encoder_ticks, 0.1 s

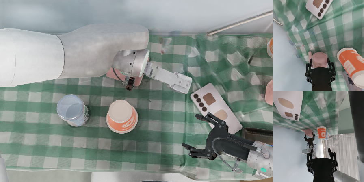R joints 73 78 -135 -134 -138 9 9, 221 -83 180, 40 77 -50, -89 46 1, 69. L joints -88 19 126 -91 -37 41 -27, 410 56 58, 20 -8 -98, -92 33 -21, 69. Camera 124 55 928, 26 0 -97, -1 -100 0
2881,2939,513,527,483,2149,2151,69,1044,2270,3481,1017,1630,2510,1739,69

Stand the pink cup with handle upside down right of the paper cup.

2830,3035,577,521,458,2157,2080,70,1045,2249,3482,1020,1626,2546,1741,70
